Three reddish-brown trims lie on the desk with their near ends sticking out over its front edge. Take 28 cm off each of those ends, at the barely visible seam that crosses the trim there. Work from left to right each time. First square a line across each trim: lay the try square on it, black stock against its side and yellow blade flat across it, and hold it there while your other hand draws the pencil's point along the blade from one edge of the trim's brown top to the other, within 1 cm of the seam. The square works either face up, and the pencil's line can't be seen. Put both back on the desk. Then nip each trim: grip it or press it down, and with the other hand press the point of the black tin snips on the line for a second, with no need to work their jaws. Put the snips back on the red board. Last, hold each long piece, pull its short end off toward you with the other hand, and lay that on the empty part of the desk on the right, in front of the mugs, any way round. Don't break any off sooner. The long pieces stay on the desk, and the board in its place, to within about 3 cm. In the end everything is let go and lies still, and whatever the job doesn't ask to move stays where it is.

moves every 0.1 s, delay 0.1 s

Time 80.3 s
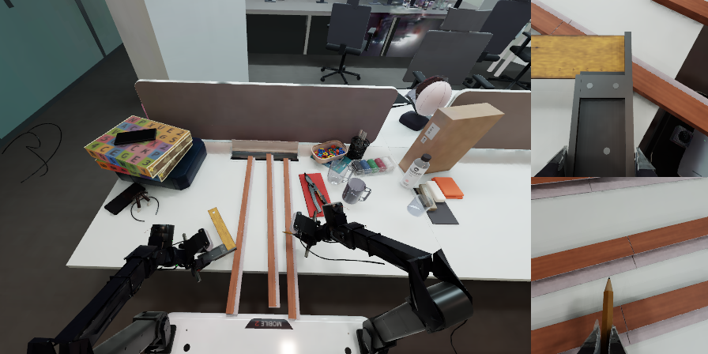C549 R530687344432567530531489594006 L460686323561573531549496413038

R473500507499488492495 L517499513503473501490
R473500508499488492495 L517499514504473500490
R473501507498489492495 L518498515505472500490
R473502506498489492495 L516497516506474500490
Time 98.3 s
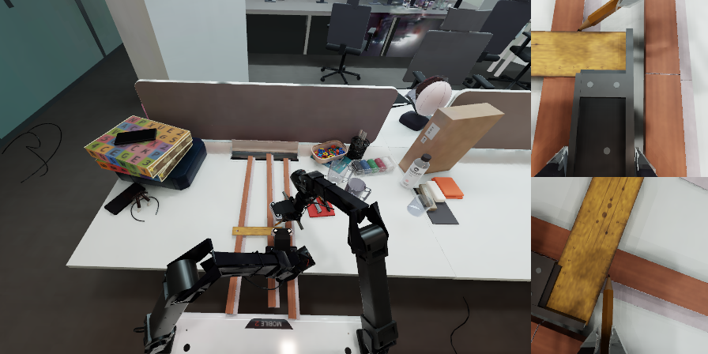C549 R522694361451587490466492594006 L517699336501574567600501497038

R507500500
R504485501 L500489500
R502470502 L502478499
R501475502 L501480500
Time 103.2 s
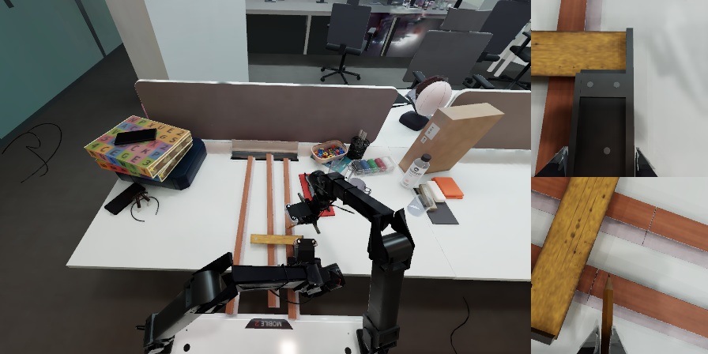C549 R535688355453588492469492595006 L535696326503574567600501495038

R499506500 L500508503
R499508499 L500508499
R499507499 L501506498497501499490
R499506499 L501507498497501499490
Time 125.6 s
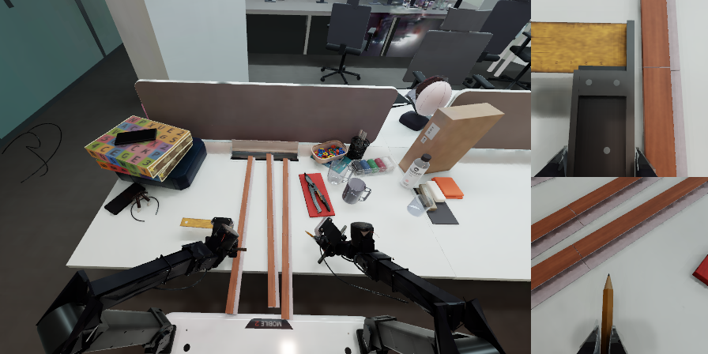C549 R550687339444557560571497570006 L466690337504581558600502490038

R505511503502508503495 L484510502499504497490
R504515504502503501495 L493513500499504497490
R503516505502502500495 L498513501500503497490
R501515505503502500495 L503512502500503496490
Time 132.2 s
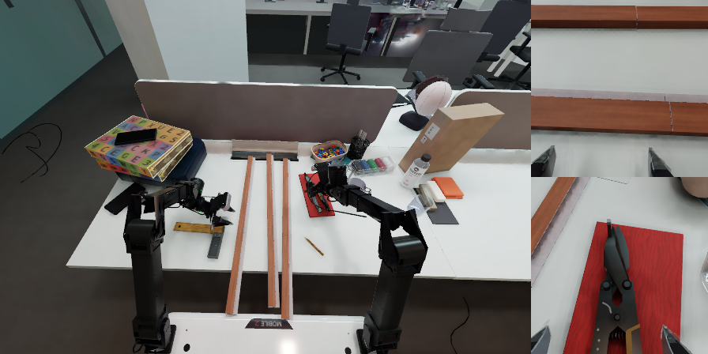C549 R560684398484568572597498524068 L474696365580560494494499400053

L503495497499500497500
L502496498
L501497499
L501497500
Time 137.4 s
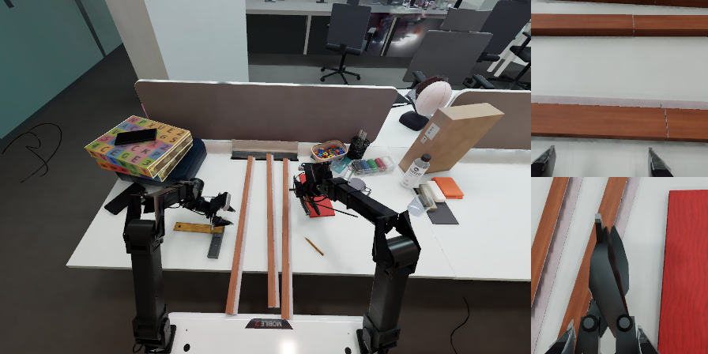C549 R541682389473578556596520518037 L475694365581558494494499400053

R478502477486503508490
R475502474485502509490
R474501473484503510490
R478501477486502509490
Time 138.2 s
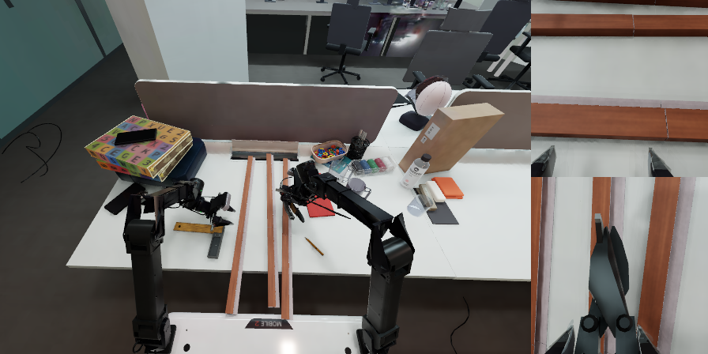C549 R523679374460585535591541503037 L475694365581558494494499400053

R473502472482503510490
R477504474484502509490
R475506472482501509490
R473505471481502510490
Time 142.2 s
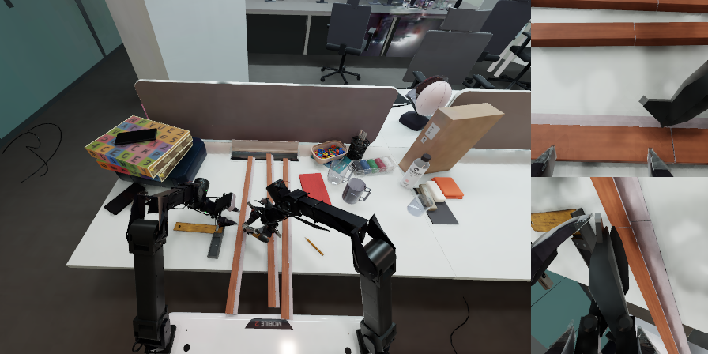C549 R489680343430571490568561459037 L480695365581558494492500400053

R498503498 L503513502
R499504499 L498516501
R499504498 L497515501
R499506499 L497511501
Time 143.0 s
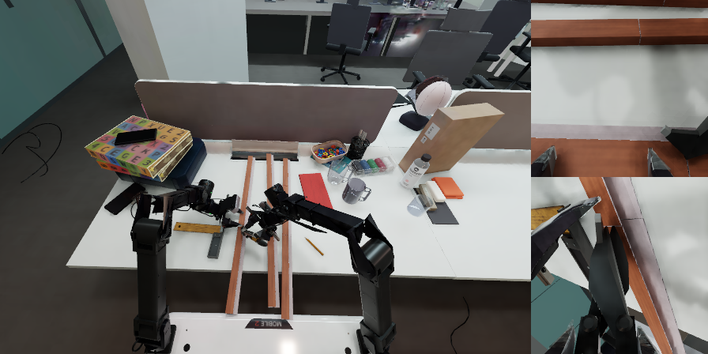C549 R488683341430571489568561460037 L483699365581559494493500400053

R501506501 L497507500
R502506501 L498506500
R503506501 L498506500
R503506501 L497506500500500503500
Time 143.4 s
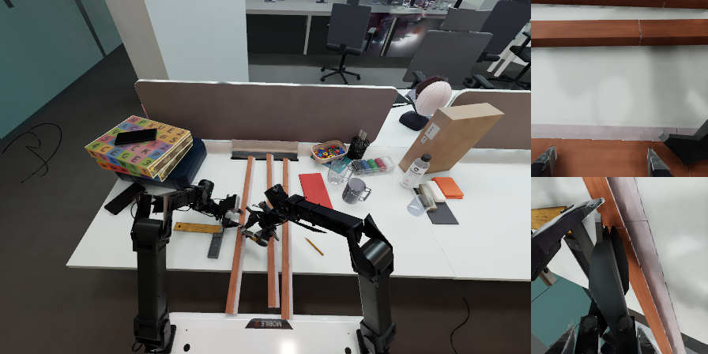C549 R487684341429570490567562460037 L483699365581558494493500400053

R503506501 L497506500500500503500
R503505500 L498505500
R503505500 L498505500
R503505501 L497505500
R502505500 L497505500
R502504500 L497505500
R502504501 L497505500
R502504501 L497505500
R502504500 L498505500
R502504501 L498505500
R502504501 L497505500
R502503501 L497505500
R502503501 L497505500
R502503501 L498505500
R502503501 L498505500
R502503501 L497505500
R502502501 L497505500
R502502501 L497505500
R502503500 L497505500
R502502500 L498505500
R502502500 L498505500
R502502500 L497505500
R501502500 L497505500
R501502500 L497505500
R501502501 L498505500
R502502501 L498505500
R503486500 L495490500
R503470501 L493475501
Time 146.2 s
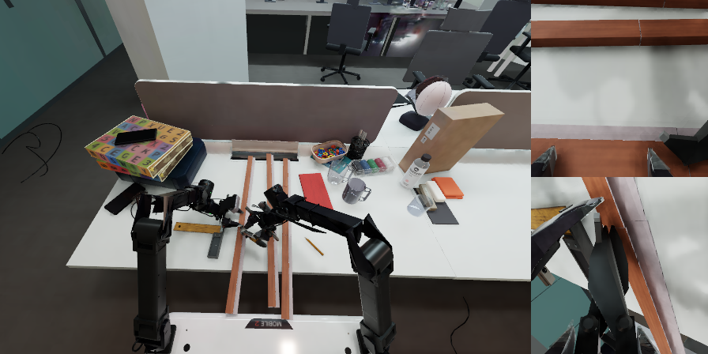C549 R487684341430571490568562461037 L483699366581559494493500400053

R503472500 L494477500
R498475498500498505490 L501478500500500496500
R487471497501495512490 L506482499501501493500
R481468496501493515490 L507482500501501493500
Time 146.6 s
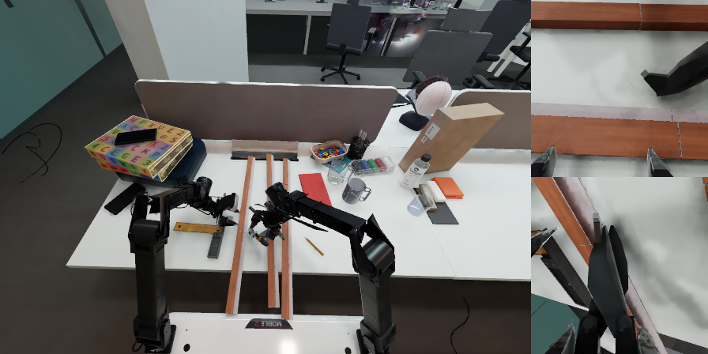C549 R493685342440580492574551455037 L479698365575565494494497400053

R481467496502493515490 L508482501502501493500
R481467496502494515490 L508482501502501492500
R483472495501494514490 L507484501501501493500
R486478494499495511490 L506489500501501494500
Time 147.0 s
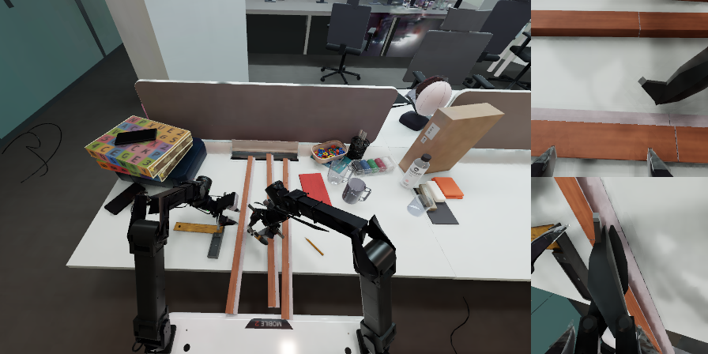C549 R491682343437577493572555458037 L480695366577564494494498400053

R505486497498495508490 L507494500500500497500
R524492502498496505490 L510497501
R533496505498497503490 L511499501
R536500505498497501490 L517500503
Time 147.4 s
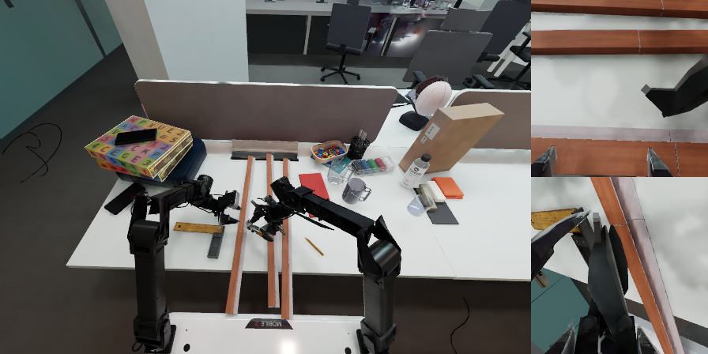C549 R495677345432573491569560460037 L482693366579561494493499400053

R535499501497495502490 L522501506500498499500
R532497500497495503490 L523502507
R532496501497496503490 L522504506499497500500
R528495502497496503490 L520505505499497501500
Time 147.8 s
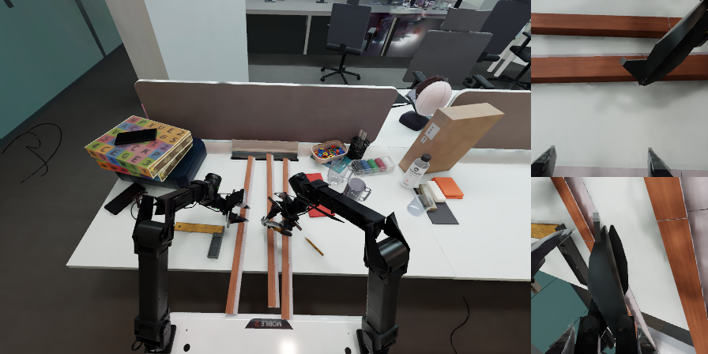C549 R509678348433573490571560462037 L490692367580560495493500400053

R525496500497497503490 L517505506500497501500
R519499498496497503490 L514506506499497502500
R510501495496498503490 L508506505
R502500494496498503490 L508506505
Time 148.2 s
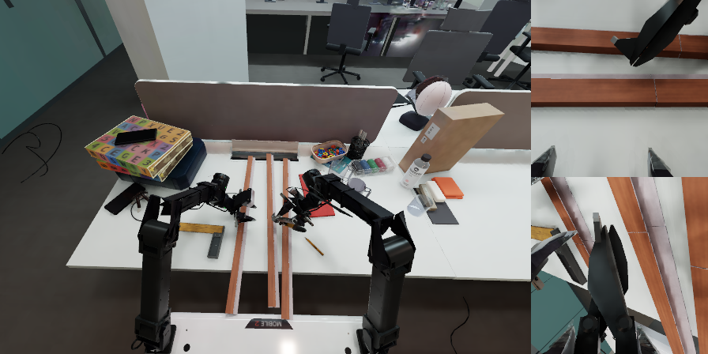C549 R519677351433573489571560464037 L497693368580560496496500400053

R497499494496499504490 L509505505
R497499493495499503490 L509505505
R497499494495499503490 L509505504
R498500494495499503490 L507505504500498501500
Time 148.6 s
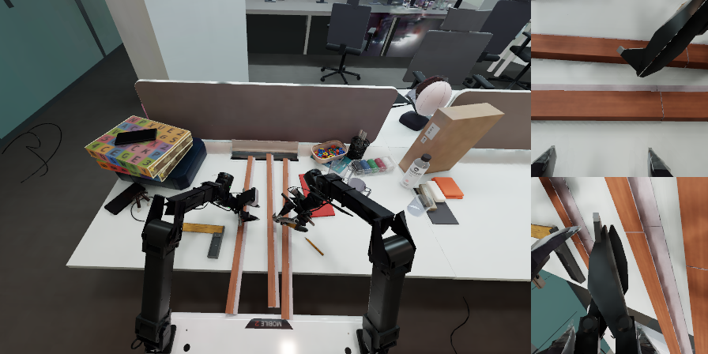C549 R519677350432573488571560465037 L500693369580560496496499400053

R498500496497500502490 L507505504
R499499498 L507505505
L506505504
L503505503
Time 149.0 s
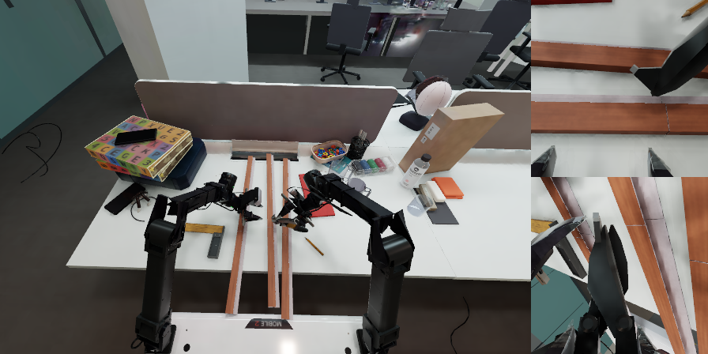C549 R518677350431571486571561464037 L503693370580560497497499400053

L501504503
L500505503
L499505503
L499504503
L499504503
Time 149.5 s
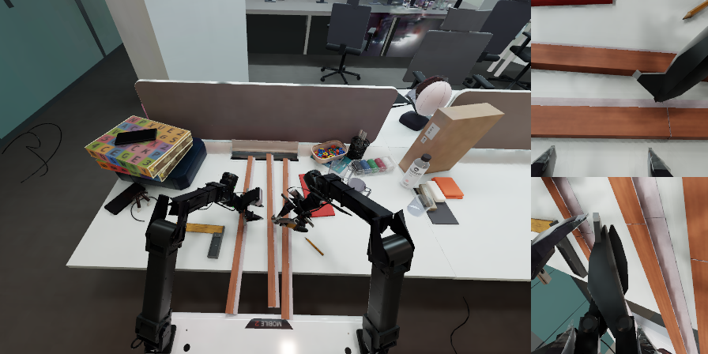C549 R518677349431571486570561463037 L504693370580560497497499400053

L500503502
L500502501
hold
hold
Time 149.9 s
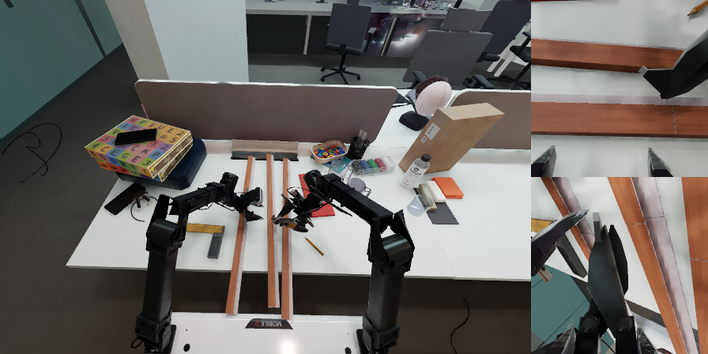C549 R518677349431571485570561463037 L504694371580561498498499400053

hold
R500504498 L508504499
R500507496 L515507499
R500509495 L519509498500499500500
R499507497501499501490 L518507499
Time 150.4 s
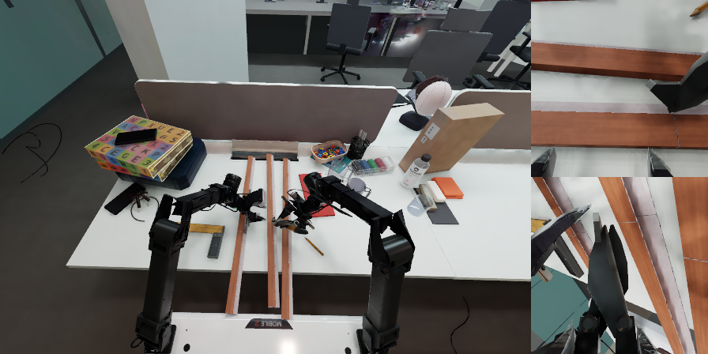C549 R519679348431571485570560462037 L507696370579561497498499400053

R499504499 L511505501
R498505498 L504508501
R499507497 L501509501
R499506498 L499509501
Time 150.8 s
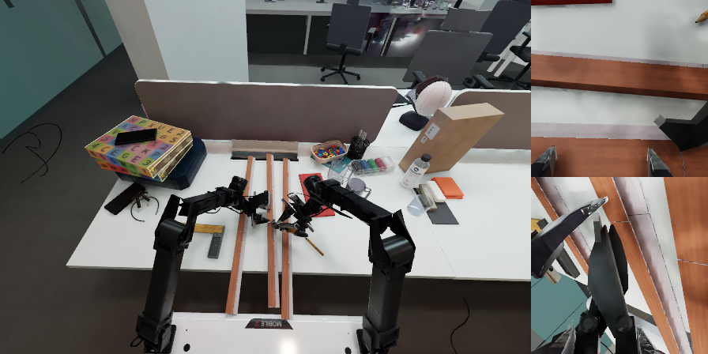C549 R519681346431571484570560462037 L512698370580561498498499400053

R499504500 L499507500
R499505501 L498507498
R499507501 L497506499
R499508501 L497506499
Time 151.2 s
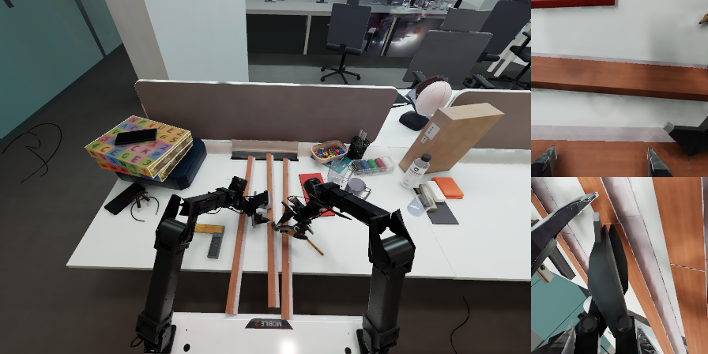C549 R519683346431570484570561462037 L512699370581559499498500400053

R499507501 L497507499
R499506501 L497507499
R500505501 L497506499
R500505501 L497506499
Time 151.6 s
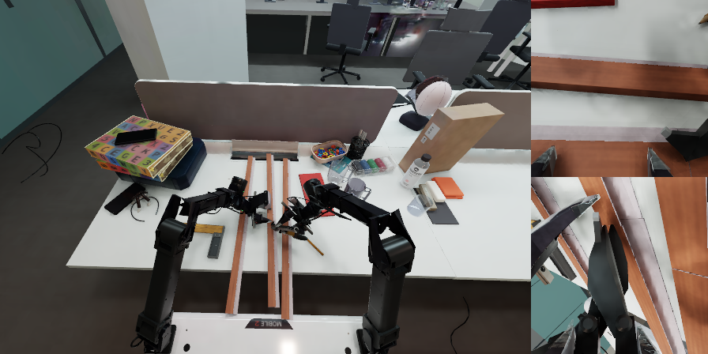C549 R518684346430570485569562463037 L512699370581559499498500400053

R500505501 L497506499
R500505501 L497505499
R501505501 L498505499
R502505500 L498505499
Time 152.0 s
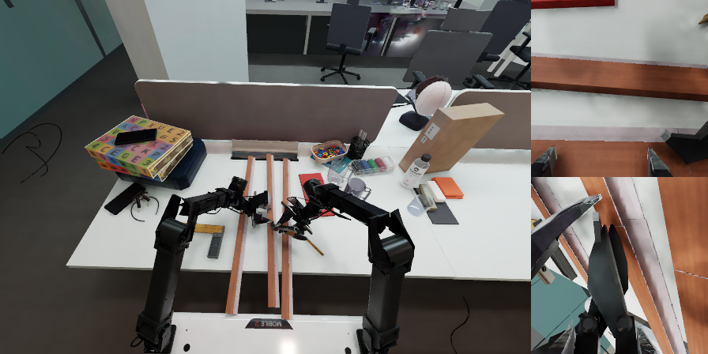C549 R518684346429569485569562463037 L512699370581559499498500400053

R502504500 L498505499
R502504500 L498505499
R502504500 L498504499
R502504500 L497504499
R502504500 L497504500
R502503501 L498505499
R502503501 L498504499
R502503500 L498504500
R502503500 L497505499
R502503500 L497504500
R502503501 L498504499
R502503501 L498504499
R502502500 L498504500
R502502500 L497504499
R502502501 L498504499
R503486501 L496489500
R504470500 L493474500
R503472499 L495477499
R496475497499500506490 L501479501501501497500
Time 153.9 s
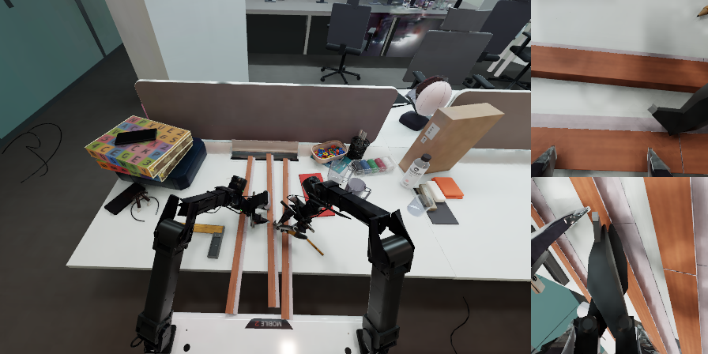C549 R521683347436575485574556463037 L509699369577564498500497400053

R489477498500499510490 L507479503503502493500
R487476499500498511490 L508477504504503492500
R487476499500498512490 L509477504504503492500
R486477499501498512490 L509477503504503492500
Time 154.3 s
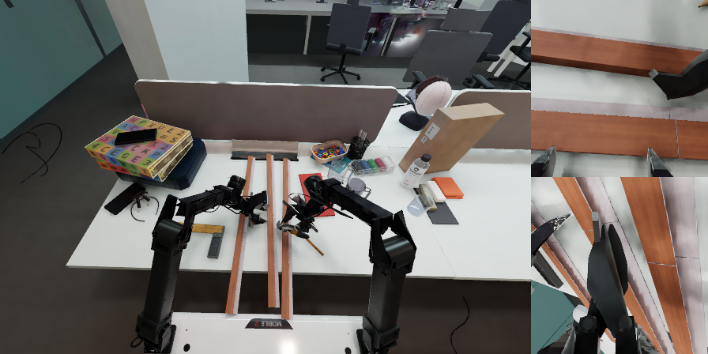C549 R522683347438577485576553461037 L508699369576565498501495400053

R487480497500498511490 L508480502504502493500
R489483498500498510490 L505487502503502495500
R505488491499500508490 L505495499
R520493485499503505490 L505499495
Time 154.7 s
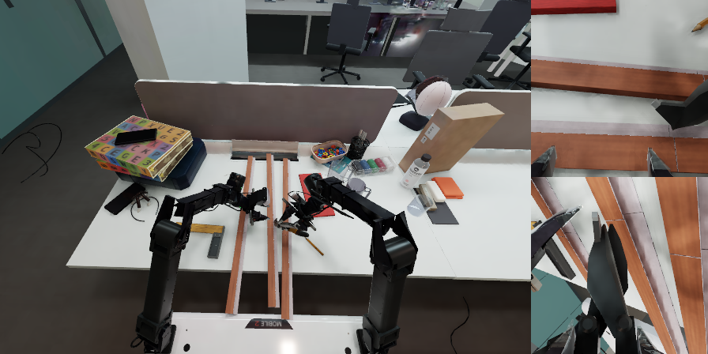C549 R520679346433573485572558463037 L510693370579561499499499400053

R520496487499503503490 L504500496
R518498490500502502490 L508500492500501500500
R516499489500501502490 L511500491500502500500
R517498488499502502490 L512501490
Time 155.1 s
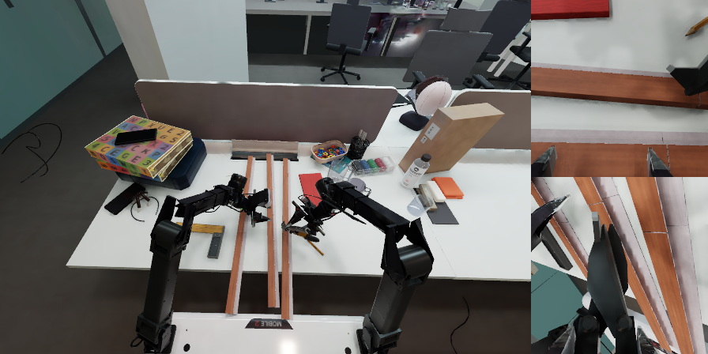C549 R528678342432572488570560460037 L512693368580560498497500400053

R514498490499502502490 L510502492500501500500
R506499493 L508502493500501501500
R501499496 L507501494
R498499498 L506501494500501501500
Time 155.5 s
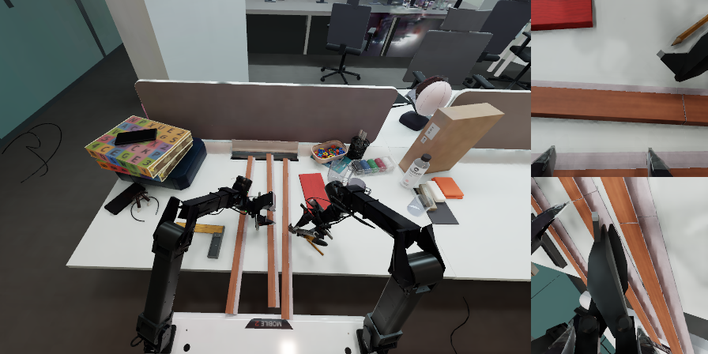C549 R533677340432572490569559459037 L516694365580560495494499400053

R498498498 L505501496
R498498498 L505502496
R498498498 L505502496500501501500
R499499498 L505502496
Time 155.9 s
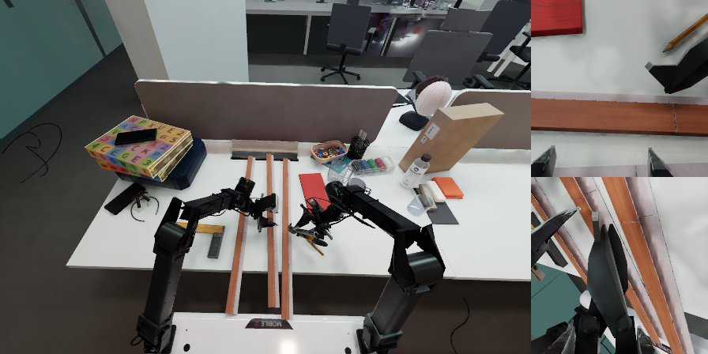C549 R533677340431572489569560459037 L519694363580560493493499400053

L502502498
L501503499
L499503500
L499503501
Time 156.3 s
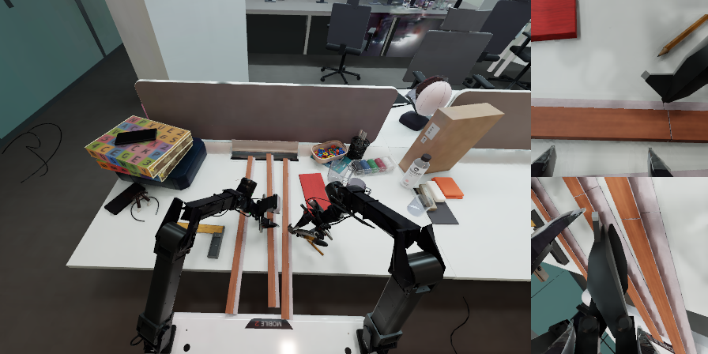C549 R533677339430571489568560458037 L520694362580560493492499400053

L499503500
L499503500
L499502500
hold
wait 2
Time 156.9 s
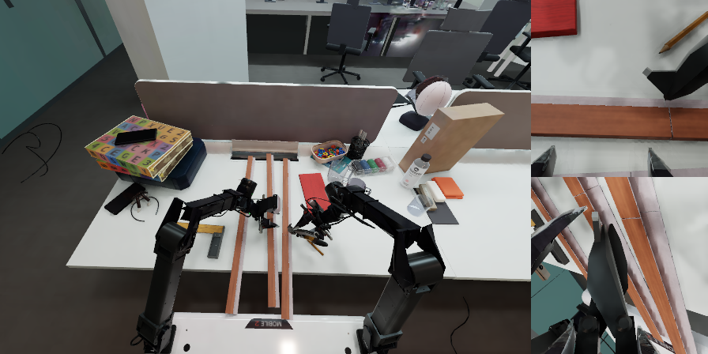C549 R533677339430571489568560458037 L519694362579561493492499400053

R499503499 L507504500
R499507498 L514507500
R499509498 L519510499
R499508499500499500490 L518511500
R499505500 L512507502
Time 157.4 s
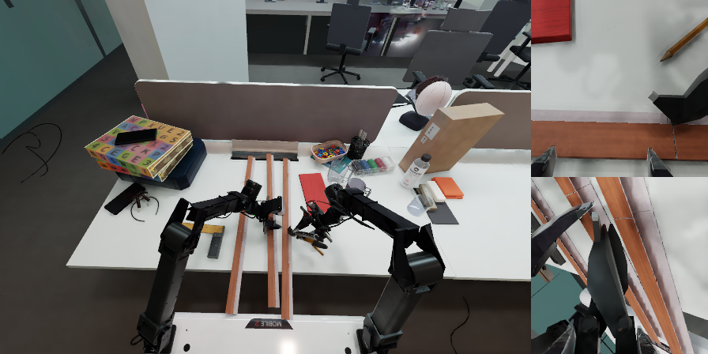C549 R533679338430570488568560458037 L524697361579561493492499400053

R499506500 L505508502
R499508499 L501510502
R498508499 L500511502
R498508500 L499509501
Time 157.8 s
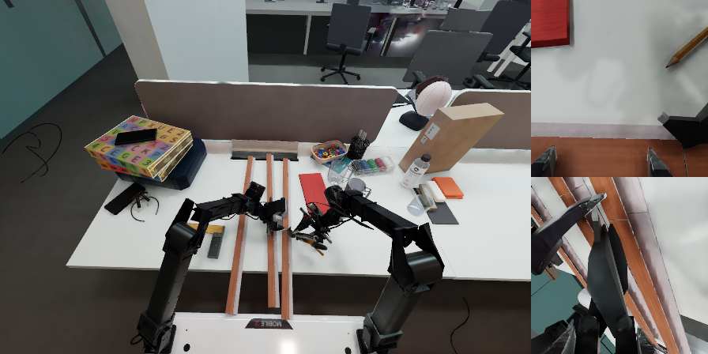C549 R533681337430570488568560458037 L527699362580560493492500400053

R499509501 L498507500
R499510501 L498507500
R499510501 L498507499
R500507501 L498507499
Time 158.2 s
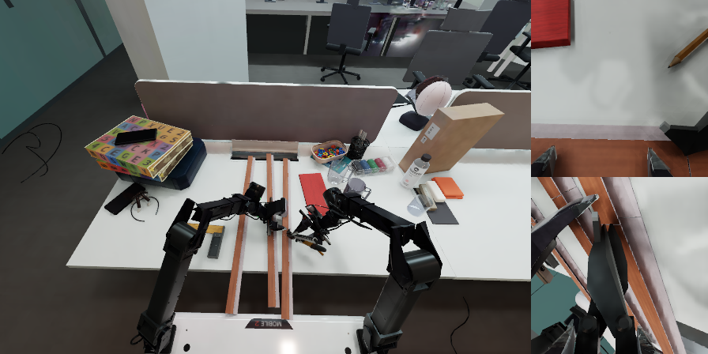C549 R532683337430570488568561458037 L527699362580560493492500400053

R500505501 L498507500
R501505500 L498506500
R501505500 L497506500
R501504500 L497506500
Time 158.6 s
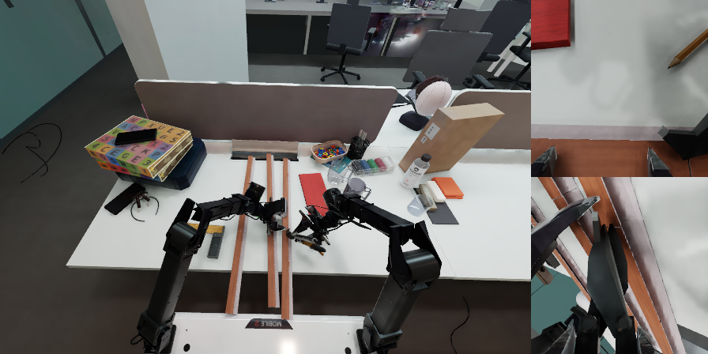C549 R532684337429570488567562459037 L527699362581559493491500400053

R501504500 L498506500
R501504500 L498505500
R501504500 L497505500
R502504500 L497505500
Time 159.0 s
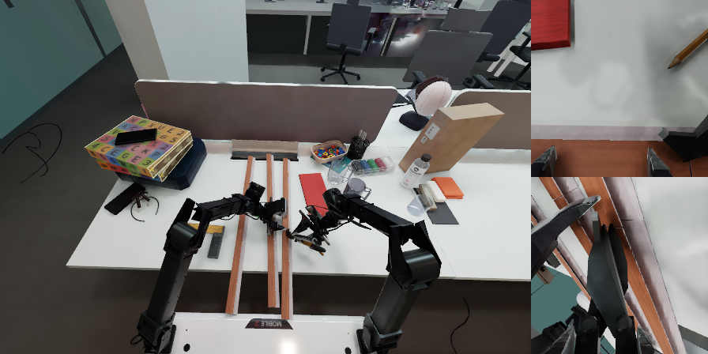C549 R532684337429569488567562459037 L527699362581559493491500400053

R502504500 L498505500
R502504500 L498505500
R502504500 L498504500
R502503500 L498504500
R502503500 L498504500
R502503500 L498504500
R502503500 L498504500
R502503501 L498504500
R502503501 L498504500
R502502501 L498504500
R503486501 L496489500
R504470501 L494474500
R503473500 L495476499
R495475498501499507490 L500479500501501497500
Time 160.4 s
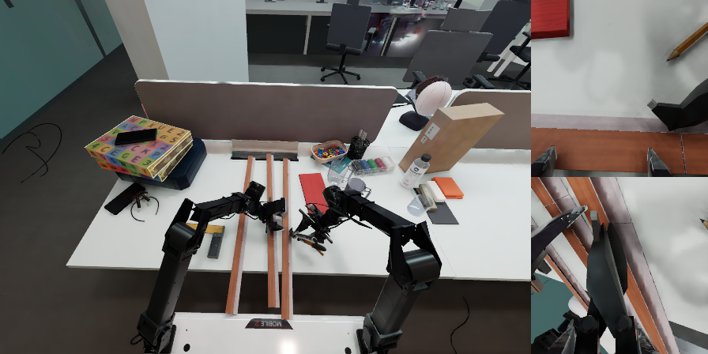C549 R535682338435575488572555458037 L525699361577564493493498400053

R490482498501498509490 L507479501502503494500
R490482499502498509490 L508477501503503492500
R490482499502499509490 L509477501503503492500
R490482500502499509490 L509477501503503492500
